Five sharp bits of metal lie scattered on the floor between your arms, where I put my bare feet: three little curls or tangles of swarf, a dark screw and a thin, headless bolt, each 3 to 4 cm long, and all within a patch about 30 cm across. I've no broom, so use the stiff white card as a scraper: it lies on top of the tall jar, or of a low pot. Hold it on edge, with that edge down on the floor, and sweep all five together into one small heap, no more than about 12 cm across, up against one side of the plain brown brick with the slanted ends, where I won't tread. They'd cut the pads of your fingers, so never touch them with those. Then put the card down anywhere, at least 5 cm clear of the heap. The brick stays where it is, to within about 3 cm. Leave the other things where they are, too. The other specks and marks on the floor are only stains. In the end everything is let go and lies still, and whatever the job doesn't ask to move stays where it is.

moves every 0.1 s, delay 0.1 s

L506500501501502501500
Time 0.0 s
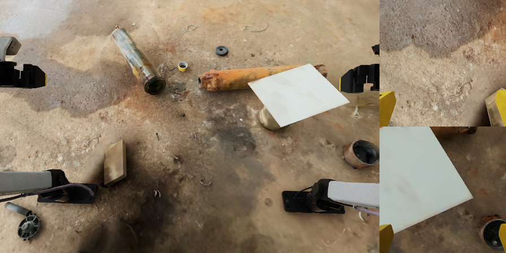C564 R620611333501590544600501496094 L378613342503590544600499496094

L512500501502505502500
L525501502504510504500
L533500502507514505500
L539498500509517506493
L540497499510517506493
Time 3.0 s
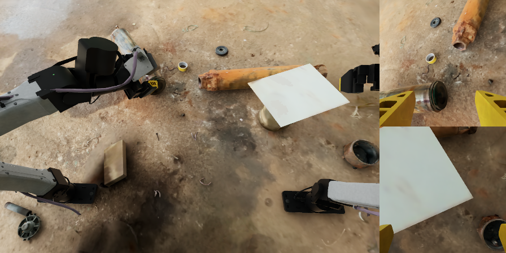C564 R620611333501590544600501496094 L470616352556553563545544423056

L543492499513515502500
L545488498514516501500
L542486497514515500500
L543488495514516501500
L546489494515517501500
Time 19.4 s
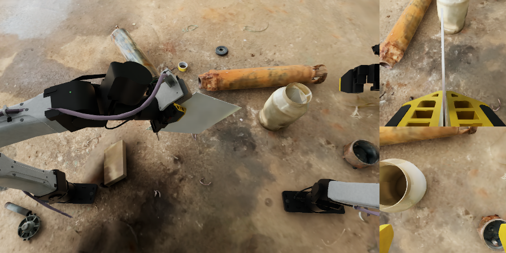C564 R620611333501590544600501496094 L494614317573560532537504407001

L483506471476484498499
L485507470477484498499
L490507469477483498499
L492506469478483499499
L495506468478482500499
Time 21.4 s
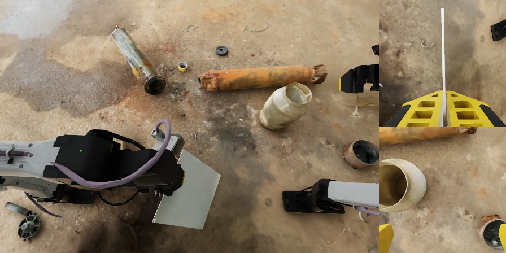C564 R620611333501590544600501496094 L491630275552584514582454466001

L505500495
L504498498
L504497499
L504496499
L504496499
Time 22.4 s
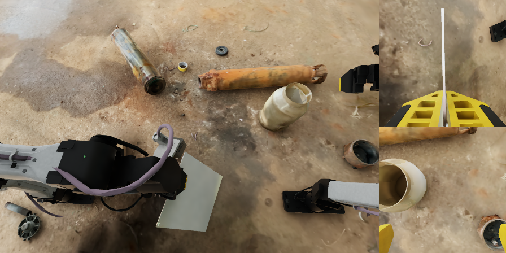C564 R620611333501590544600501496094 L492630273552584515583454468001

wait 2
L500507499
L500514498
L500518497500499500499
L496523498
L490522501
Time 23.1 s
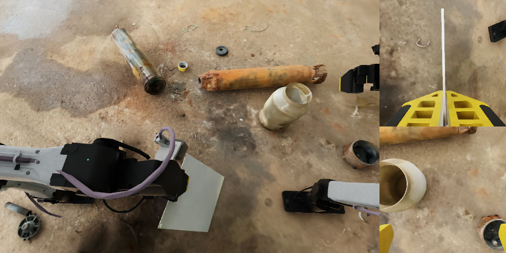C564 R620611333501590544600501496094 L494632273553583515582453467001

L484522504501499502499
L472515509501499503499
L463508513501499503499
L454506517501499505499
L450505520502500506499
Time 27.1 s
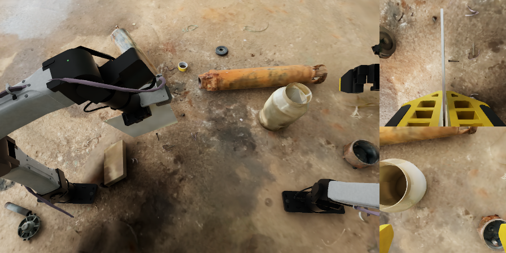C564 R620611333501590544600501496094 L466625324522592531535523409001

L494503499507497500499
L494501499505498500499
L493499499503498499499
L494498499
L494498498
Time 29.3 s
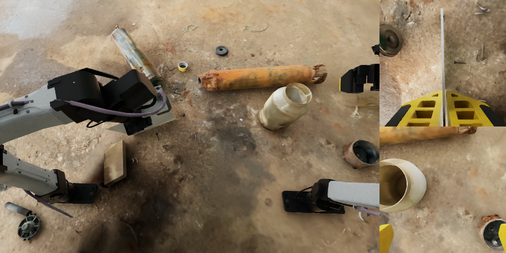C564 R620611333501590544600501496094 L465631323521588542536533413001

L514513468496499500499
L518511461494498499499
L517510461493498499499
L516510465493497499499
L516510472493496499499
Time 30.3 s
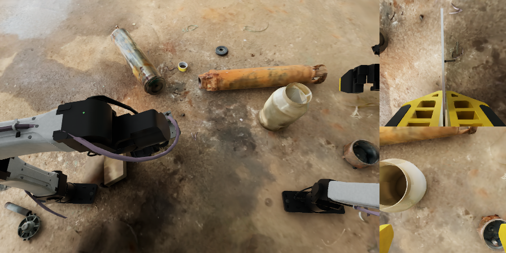C564 R620611333501590544600501496094 L471629305520589542536533413001

L512479508491484489499
L513487511491481488499
L511495512490479489499
L511497512489478489499
L511498512488478489499
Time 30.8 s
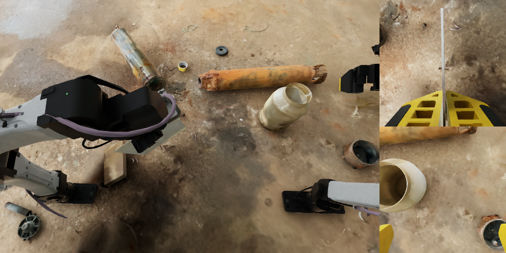C564 R620611333501590544600501496094 L474621308526588539557518420001

L511498511488477489499
L511500511488477490499
L512502511488477490499
L512504512488476490499
L512505512488476491499
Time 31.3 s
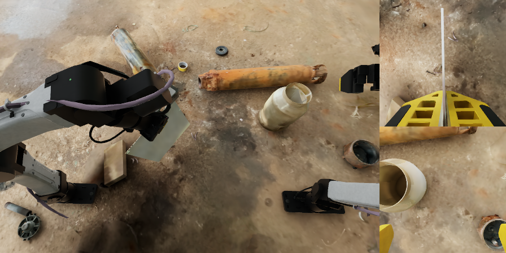C564 R620611333501590544600501496094 L477619312529589536579500438001

L514506513489476491499
L514507513489476491499
L515509514489475491499
L517509516490475490499
L519509518491475489499
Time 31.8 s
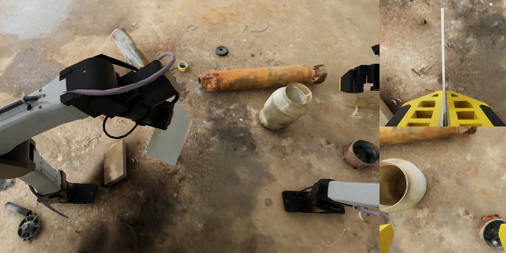C564 R620611333501590544600501496094 L481621316528589534592484465001

L521509519492475488499
L520510520493477489499
L518510518494479490499
L516510517495482492499
L512507513496487495499
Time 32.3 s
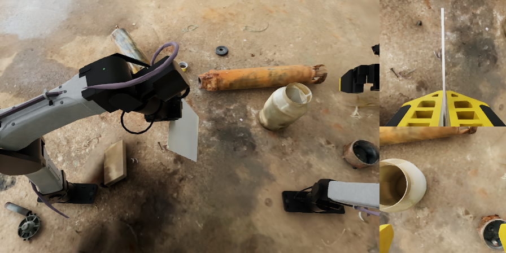C564 R620611333501590544600501496094 L488623321531588536595469494001

L510507512497490496499
L509508512498492496499
L509509513498493497499
L507514512498493499499
L506517511497493500499
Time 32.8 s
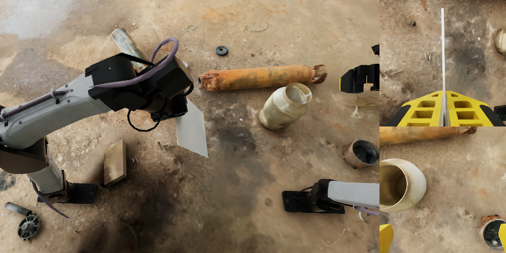C564 R620611333501590544600501496094 L491623323534586538592462505001

L506518511498493500499
L503519509498495502499
L501518508498496503499
L500516508498498504499
L501515508499498504499
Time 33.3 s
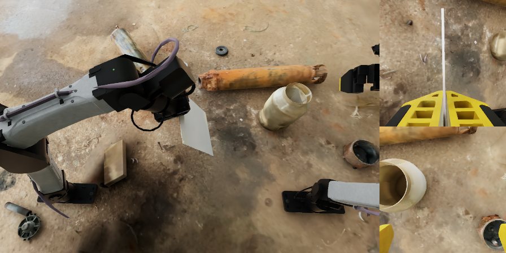C564 R620611333501590544600501496094 L493624324535586538590459510001

L501514508499498504499
L501514507499499504499
L501511506499499503499
L500504504
hold
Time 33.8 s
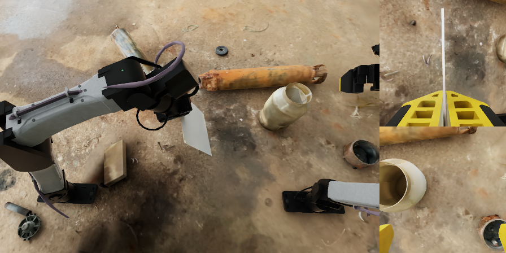C564 R620611333501590544600501496094 L493628326532587538592462512001

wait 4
L500498500
L500498500
hold
hold
hold
L500505500
L500512500
L499517499
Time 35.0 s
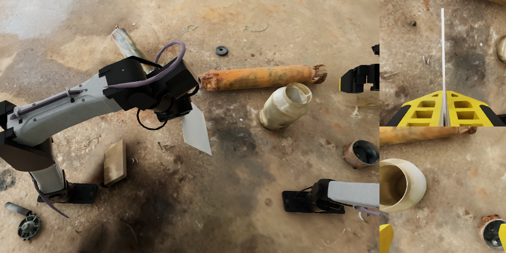C564 R620611333501590544600501496094 L493629326532587538591461512001

L494518497
L487513494500497501499
L482514491500494500499
L472514485499489501499
L462513482499485503499
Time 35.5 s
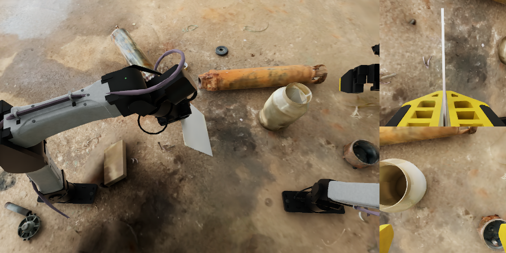C564 R620611333501590544600501496094 L492633325533586539590459514001

L455510478499484504499
L452509476499485504499
L462508482499488504499
L462509482498490504499
L459510479498490503499
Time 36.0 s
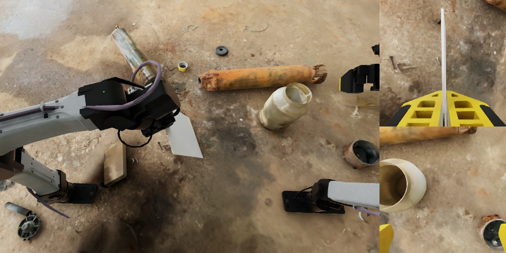C564 R620611333501590544600501496094 L480633319526586544587460527001

L464510481498492503499
L462509480498493503499
L460510479498494503499
L466510481498496503499
L463509480498496503499
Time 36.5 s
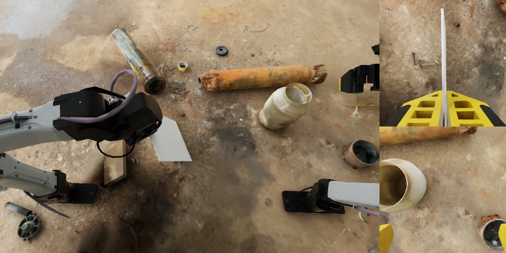C564 R620611333501590544600501496094 L467633314522586545585460534001

L461511478498497504499
L466510481498498504499
L464510480498499504499
L462511479498500503499
L466511482498500503499
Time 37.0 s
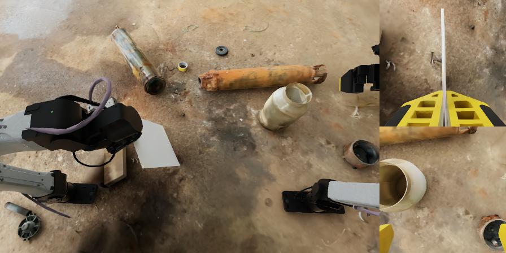C564 R620611333501590544600501496094 L456633308520587546584461537001

L464510482498501504499
L462511481498502504499
L467511483498502504499
L464511484498504504499
L463512484498505504499
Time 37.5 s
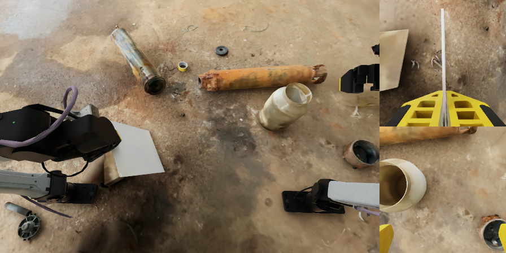C564 R620611333501590544600501496094 L443633303519587545585462537001

L467511485498505504499
L469511487498507504499
L473512489498509504499
L472511489497509504499
L479511490497508504499
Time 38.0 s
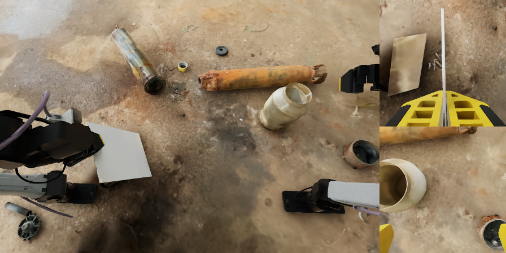C564 R620611333501590544600501496094 L431633300521587545587462532001

L483511492497507503499
L484512493497507504499
L483512494497507503499
L485512494497507503499
L487512494497507504499
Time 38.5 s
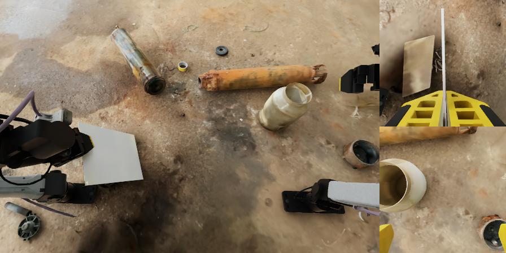C564 R620611333501590544600501496094 L425632299524587544589463526001

L488512494497507504499
L488512494497507504499
L487513494497508504499
L490513494496507504499
L493514493496506504499
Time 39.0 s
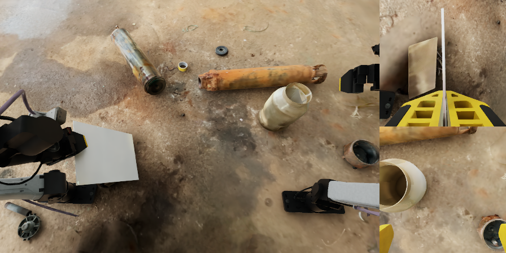C564 R620611333501590544600501496094 L422631300526586543590462521001

L495514493496505504499
L495514493496504504499
L496514493496503504499
L496514493496503504499
L496514493496503504499
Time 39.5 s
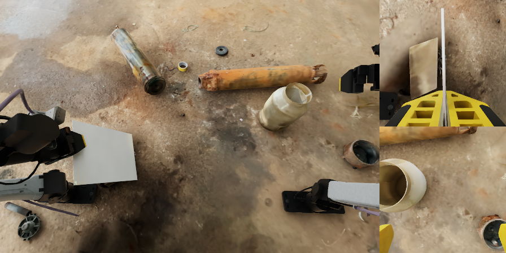C564 R620611333501590544600501496094 L421631300527586543590462519001

L497513494496503504499
L497513494497503504499
L497512494496503504499
L498512494496503505499
L498512495496503505499
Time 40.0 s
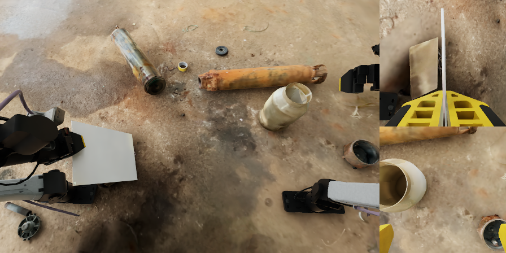C564 R620611333501590544600501496094 L420632300528586543590461519001

L498512495496503504499
L503506495496503504499
L507500496497503505499
L509488497497502504499
L510477497497502503499
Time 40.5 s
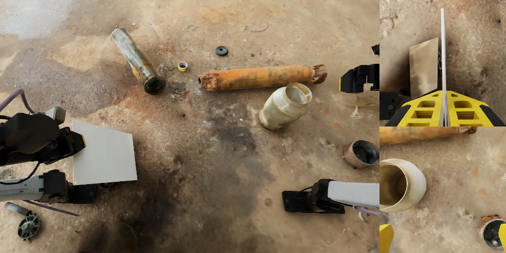C564 R620611333501590544600501496094 L421631300526587542591463519001

L516464501500505501499
L526453508504508497499
L535458514508512496499
L537468517511515497499
L535475517511514498499
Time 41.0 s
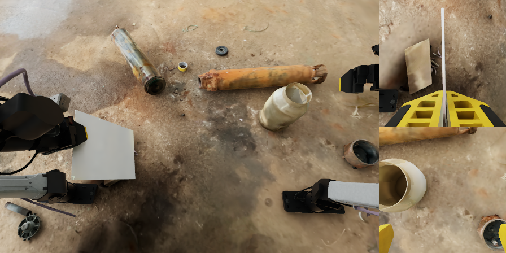C564 R620611333501590544600501496094 L428620302525588541594469511001

L536475519513515499499
L537475521515515499499
L533476520514514498499
L532476521515514500499
L535475523516515500499
